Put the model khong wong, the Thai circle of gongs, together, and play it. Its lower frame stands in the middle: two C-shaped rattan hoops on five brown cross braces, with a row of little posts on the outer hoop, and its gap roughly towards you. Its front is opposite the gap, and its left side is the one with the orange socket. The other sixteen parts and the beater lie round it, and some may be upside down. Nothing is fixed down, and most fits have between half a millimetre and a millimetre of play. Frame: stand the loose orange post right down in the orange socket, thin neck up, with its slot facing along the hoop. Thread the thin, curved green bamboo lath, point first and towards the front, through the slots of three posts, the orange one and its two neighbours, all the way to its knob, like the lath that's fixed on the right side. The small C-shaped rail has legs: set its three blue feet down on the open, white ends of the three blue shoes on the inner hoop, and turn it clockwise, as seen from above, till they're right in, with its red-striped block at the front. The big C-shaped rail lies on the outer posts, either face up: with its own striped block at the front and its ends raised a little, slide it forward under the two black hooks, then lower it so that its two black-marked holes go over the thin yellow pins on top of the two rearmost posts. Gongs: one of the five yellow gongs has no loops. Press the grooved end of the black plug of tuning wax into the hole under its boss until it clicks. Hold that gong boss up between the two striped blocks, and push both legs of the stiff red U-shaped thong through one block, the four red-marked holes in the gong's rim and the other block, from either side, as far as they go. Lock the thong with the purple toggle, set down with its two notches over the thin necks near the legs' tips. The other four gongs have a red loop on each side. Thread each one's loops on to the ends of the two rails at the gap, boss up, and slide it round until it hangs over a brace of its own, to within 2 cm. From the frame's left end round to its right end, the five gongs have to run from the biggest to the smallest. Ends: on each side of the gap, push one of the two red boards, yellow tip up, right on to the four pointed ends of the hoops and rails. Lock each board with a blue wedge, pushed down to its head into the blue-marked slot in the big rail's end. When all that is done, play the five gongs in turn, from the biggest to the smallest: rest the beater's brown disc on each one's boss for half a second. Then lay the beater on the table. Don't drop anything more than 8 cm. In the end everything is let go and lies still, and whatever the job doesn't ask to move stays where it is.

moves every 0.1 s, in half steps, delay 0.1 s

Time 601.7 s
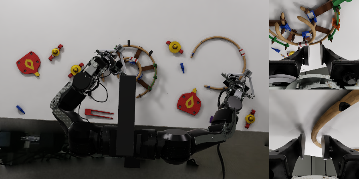C581 R624890327543576550425499566033e582819262 L483861342534587537426501567025e429828286

R510490494
R510492498500502498467
R510494498500502498467
R508492500502502498481
R510492502502502498491
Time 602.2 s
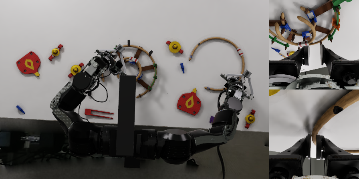C581 R623890326542576549425499566010e582819260 L483861342534587537426501567025e429828286

R508494500502502498491
R506494502502500498491
R504494502
R504496502
hold
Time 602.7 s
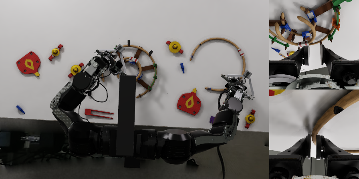C581 R624890325543576549425500566010e582819260 L483861342534587537426501567025e428828285

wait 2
L486504497498494498500e492502490
L445514486492484496500e471502465
L389528473488470495500e439498432
L338534457488460495500e414484402
L305524442488456501500e401464386
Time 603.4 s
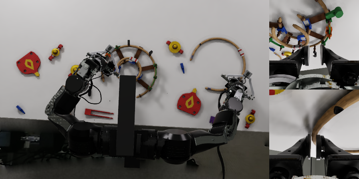C581 R624890325543576549425500566010e582819260 L467863339533587538416509553025e420826276

L293502437492458508500e401442386
L307478440499466514500e410424398
L340462449501476518500e425416419
L384460461501486516500e446424444
L433470477503494512500e467446467
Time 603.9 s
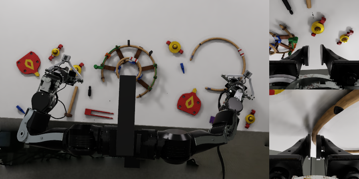C581 R624890325543576549425500566010e582819260 L427857328515589544404502529025e403814256

L471488487500498506500e485474485
L494500492
L500502496
hold
hold
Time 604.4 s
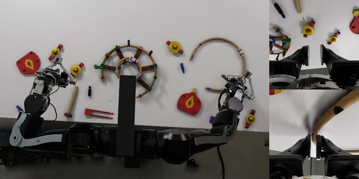C581 R624890325543576549425500566010e583818259 L423855326512589544404499528025e399809253

hold
R498488498
R496476496
R496470496
R498470492
R498472490
R500478492
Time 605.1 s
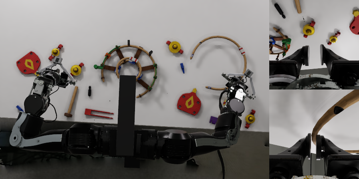C581 R624883325543575550425499566010e585816255 L423855326512589544404500528025e399809253

R498478492
R496476492
R496470494
R498470492
R498470492
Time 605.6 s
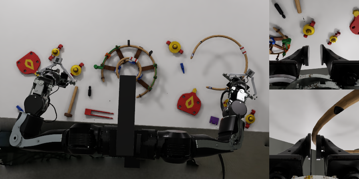C581 R623876324543575550425500566010e588813251 L423855326512589544404500528025e399809253

R498478494
R500490494
R500498496
R498502496
hold
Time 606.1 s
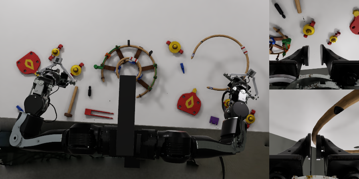C581 R623873323543575550425500566010e589813250 L423855326512589544404500528025e399809253

hold
R476504509500496504491e496506502
R418508539503478514491e486520509
R337508575507456526491e471540519
R256494602513434533491e451558530
R208460608521418533491e436568541
R307462570517448521491e455544528
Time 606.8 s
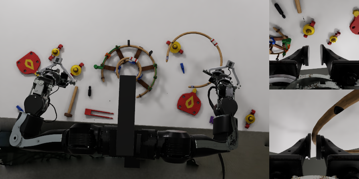C581 R582873338505578563406482530010e582819254 L423855326512589544404500528025e399809253

R308438556521448515491e447544534
R282408545526432507491e432548541
R232370543540416510491e410554554
R273360528544430502491e410546554
R334372511540448494491e420532547
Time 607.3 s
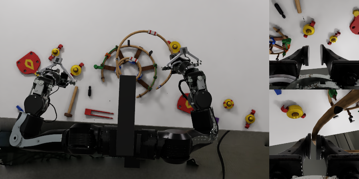C581 R532851347464562570407478471010e568830262 L423855326512589544404500528025e399809253

R384394505534464495491e434522539
R430428503524480497491e457512524
R470466503512492499491e478506511
R490490502
R496498502
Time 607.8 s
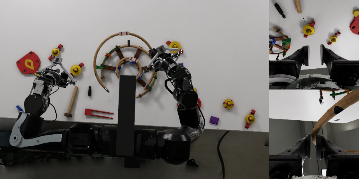C581 R517837347453552572413487453010e558834268 L423855326512589544404500528025e399809253

hold
hold
R500506498498502498491e496502500
R506528492490512494491e496504494
R511554482478522489491e492506488
R511574466469528485491e489510482
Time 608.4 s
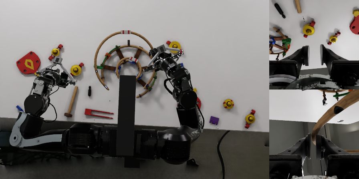C581 R520841347463558572408488462010e557834267 L423855326512589544404500528025e399809253

R510578454467534483491e485512477
R510576444469536485491e485512473
R503566440474536489491e485512471
R502554442478532491491e487510473
R496538452484524495491e489508480
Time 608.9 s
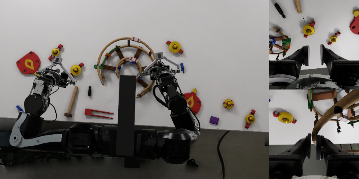C581 R524858335493578562400495496010e554836263 L423855326512589544404500528025e399809253

R493524468490514498491e493504486
R493510484e496502492
R496502494
hold
hold
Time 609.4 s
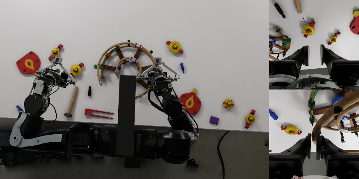C581 R523861331498581559400496502010e553837260 L423855326512589544404500528025e399809253

hold
R498514500e498502492
R500542502e493504482
R500570498e491506472
R500568490e491506472
R499540488e495504484
R498514492
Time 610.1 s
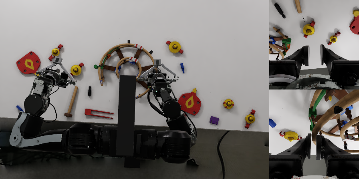C581 R524871331499581559400496503010e551838257 L423855326512589544404500528025e399809253

R498504498
hold
hold
R498506502
R498510502500502500491
R500512500500504498491
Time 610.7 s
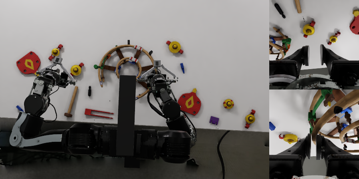C581 R523872331498580559400496503010e551839256 L423855326512589544404500528025e399809253

R500512500500506498491
R502510500
R502506502
R504504504
R504502508
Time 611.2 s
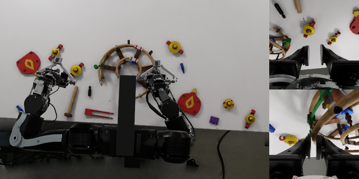C581 R523874331500581559400496505010e550839256 L423855326512589544404500528025e399809253

R504502508
R504500508
R502498508
R502500506
R504500506
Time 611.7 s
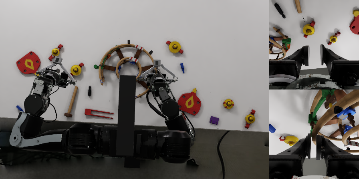C581 R524874332501581559400497505010e550839257 L423855326512589544404500528025e399809253

R504500506
R504498508
R504498508
R506500508
R506500508
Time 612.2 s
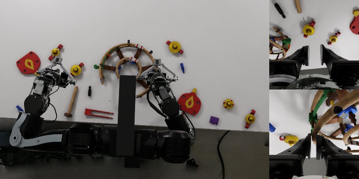C581 R524874333500581559400497505010e550839257 L423855326512589544404500528025e399809253

R506500508
R506498508
R504500506
R504500504
hold
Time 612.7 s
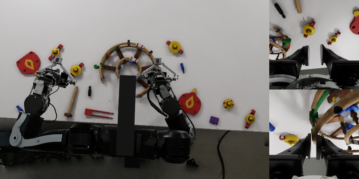C581 R524874334500581559400497505010e550838258 L423855326512589544404500528025e399809253

R504500502
hold
hold
R502502500502502500491
hold
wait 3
